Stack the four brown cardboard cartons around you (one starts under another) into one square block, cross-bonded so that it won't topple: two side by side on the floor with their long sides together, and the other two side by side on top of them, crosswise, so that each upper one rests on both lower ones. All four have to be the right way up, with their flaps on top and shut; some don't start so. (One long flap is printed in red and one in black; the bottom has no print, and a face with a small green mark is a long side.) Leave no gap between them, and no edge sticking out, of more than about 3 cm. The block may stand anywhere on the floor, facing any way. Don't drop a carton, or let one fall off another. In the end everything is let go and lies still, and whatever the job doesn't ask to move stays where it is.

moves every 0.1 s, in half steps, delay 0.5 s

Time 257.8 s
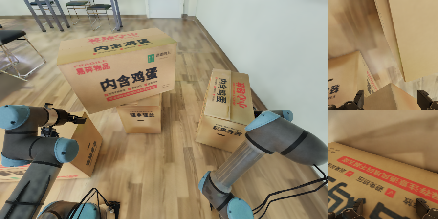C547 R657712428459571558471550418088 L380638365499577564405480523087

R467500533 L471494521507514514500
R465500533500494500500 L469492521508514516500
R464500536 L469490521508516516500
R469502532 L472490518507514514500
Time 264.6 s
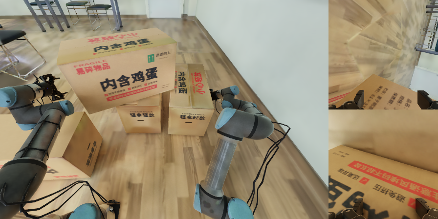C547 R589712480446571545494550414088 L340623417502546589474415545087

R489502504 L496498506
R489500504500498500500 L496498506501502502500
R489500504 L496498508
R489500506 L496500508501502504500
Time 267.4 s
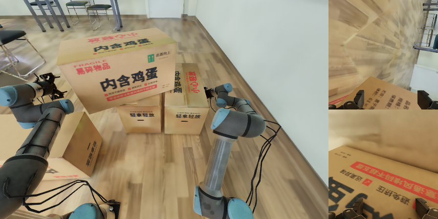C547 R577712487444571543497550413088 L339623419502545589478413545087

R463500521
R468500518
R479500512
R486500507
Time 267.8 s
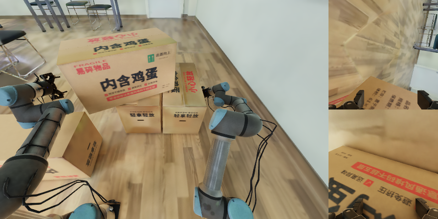C547 R572712490443571542499550413088 L339623419502546589478413545087

R496500499
R504500494
R538472487
R567444481
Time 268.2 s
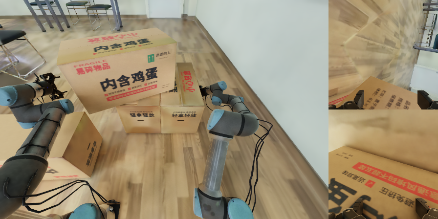C547 R567712492443571541500550414088 L339623419502546589478413545087

R586406474
R596378471
R590356466
R585344464
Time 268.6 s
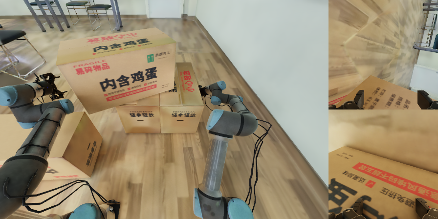C547 R567712492442571541500550413088 L339623419502545589478413545087

R564376471
R544412480
R528446488
R514470493
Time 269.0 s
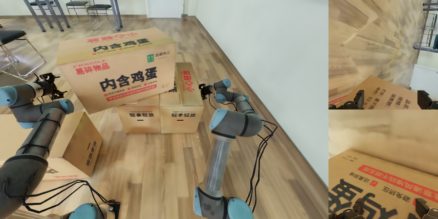C547 R576702489442571540500550413088 L339623419502545589478413545087

R509482497
R506488498
R506492498
R504496499
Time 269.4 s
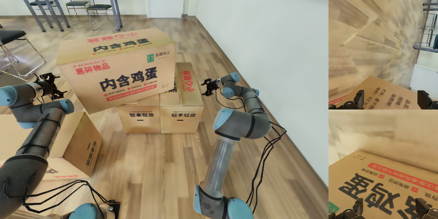C547 R583688486442571540500550413088 L339623419502545589478413545087

hold
hold
hold
R498504501
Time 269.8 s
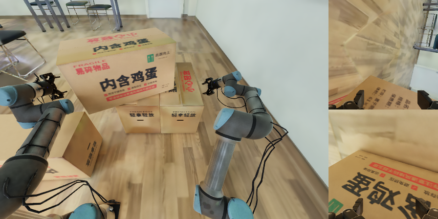C547 R584686486442571541500550413088 L339623419502545589478413545087

R498504501
hold
hold
hold
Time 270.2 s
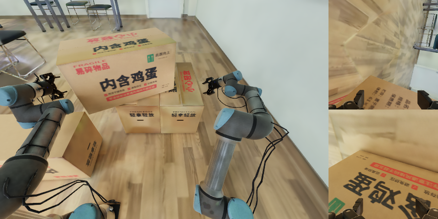C547 R584686486443571541500550413088 L339623419502545589478413545087

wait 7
L511500507
L520500514
L530500519
L536500524
L539500527
L540502529
L534502524
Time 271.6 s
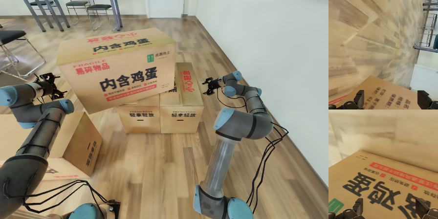C547 R584686486442571541500550413088 L340623420502545589478413545087

L533502522
L536502524
L538502523
L540502524
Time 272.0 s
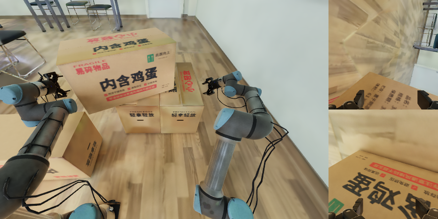C547 R584686486442571541500550413088 L344623423502545589478413545087

L543502525
L543502525
L535504522
L532504525498502501500
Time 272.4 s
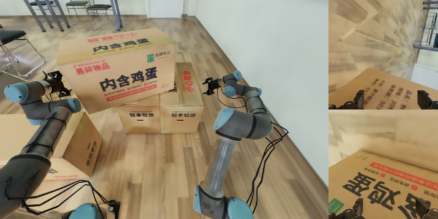C547 R584686486442571541500550413088 L348623425502545589478413545087

L530502530498504501500
L529502534
L528500539500506500500
L529500541500508500500
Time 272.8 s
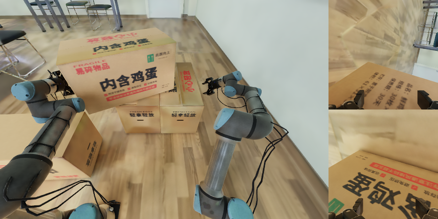C547 R584686486442571541500550413088 L353623428502545589478413545087

L532500542500508500500
L532500544500508500500
L532500542500508500500
L532502542500508500500
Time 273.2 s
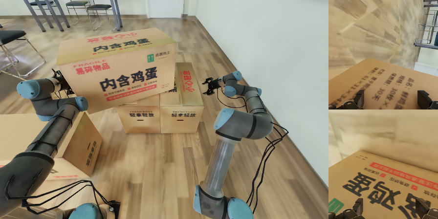C547 R584686486442571541500550413088 L356623431503546589479413545087

L532502542499508498500
L532502542499508498500
L533502541499508498500
L533500541500508500500
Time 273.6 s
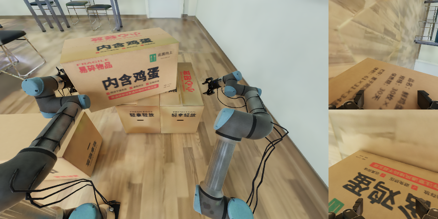C547 R584686486442571541500550413088 L360623436506546589481413546087

L533500541500508500500
L533502541500508500500
L533502541500506500500
L533502541500506500500
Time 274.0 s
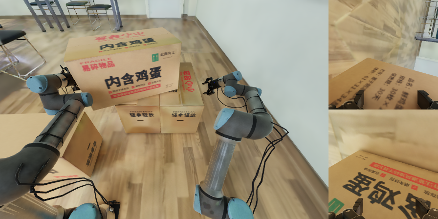C547 R584686486442571541500550413088 L363623441508546589482413547087

L535502541500506500500
L535500539500508500500
L535500539500508500500
L537500538500508500500
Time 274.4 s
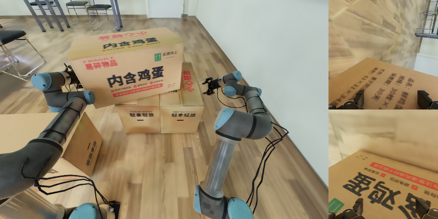C547 R584686486442571541500550413088 L367623446511546588483413547087

L537502540500508500500
L537502540500508500500
L535502539498508501500
L535502539498508501500
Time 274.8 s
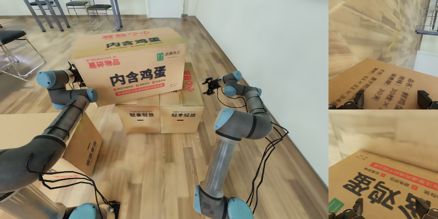C547 R584686486442571541500550413088 L371623450513546588484413547087

L537502538498508501500
L537502538500508500500
L538502537500508500500
L538502537500506500500
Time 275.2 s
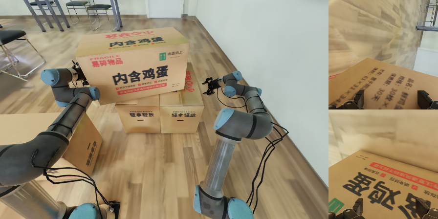C547 R584686486442571541500550413088 L375623455516545588486413548087

L538500537500506500500
L538500537500506500500
L538502536499508498500
L538502536499508498500
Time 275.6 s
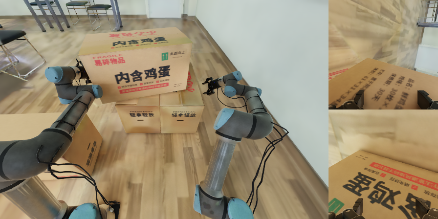C547 R584686486442571541500550413088 L379623459518546587488413548087

L540502535499508498500
L540502535500508500500
L540502535500508500500
L540502535500508500500
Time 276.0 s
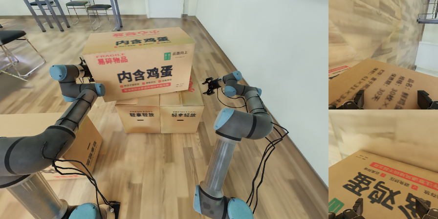C547 R584686486442571541500550413088 L383623463520546587489413549087

L540502535500508500500
L540502537500508500500
L540502535500508500500
L542502534500506500500
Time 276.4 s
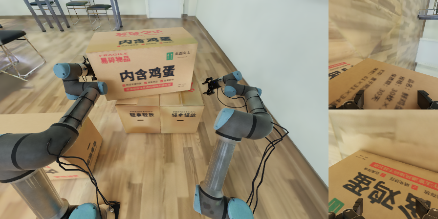C547 R584686486442571541500550413088 L387623467523546586490413549087

L542502534500506500500
L543502532500506500500
L543502532498508501500
L543502532498508501500
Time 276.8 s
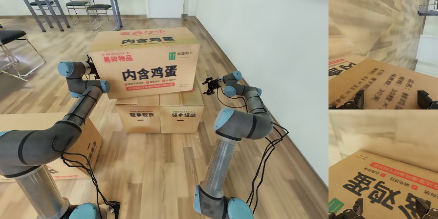C547 R584686486442571541500550413088 L392623471526546585491413549087

L543502534498508501500
L543502534500508500500
L541502532500508500500
L543502532500508500500
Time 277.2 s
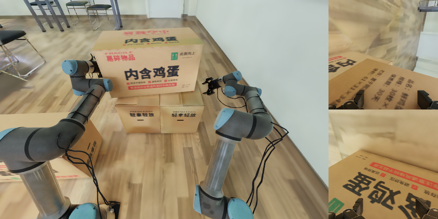C547 R584686486442571541500550413088 L396623475528546585493413549087

L543502532500508500500
L543502532500508500500
L545502531500508500500
L544502529500508500500
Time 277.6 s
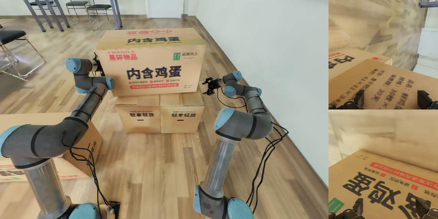C547 R584686486442571541500550413088 L401623479530546583494413550087

L544502529500508500500
L544502529499508498500
L544502529499506498500
L535504522
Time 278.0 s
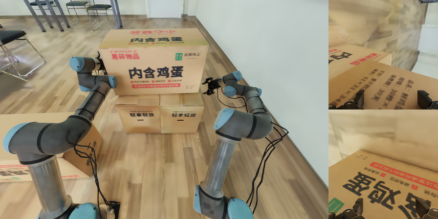C547 R584686486442571541500550413088 L406623482533546583496413550087

L525504517
L508504510
L496504506
L475474477498502501460
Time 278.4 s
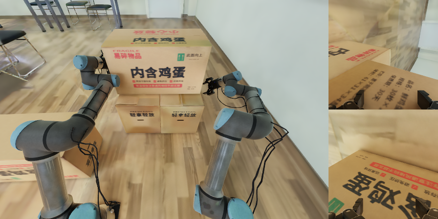C547 R584686486442571541500550413088 L411623486535546582497413550087

L458446451498502501460
L442416425500500500460
L437392405
L436382395500500500460
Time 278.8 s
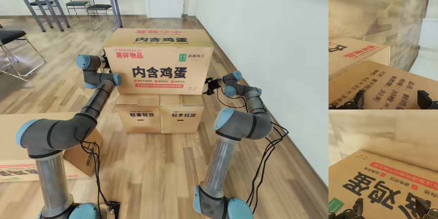C547 R584686486442571541500550413088 L413623488536545581497413550087

L438378390500500500460
L441374387500500500460
L443374386500500500460
L457404413500500500467
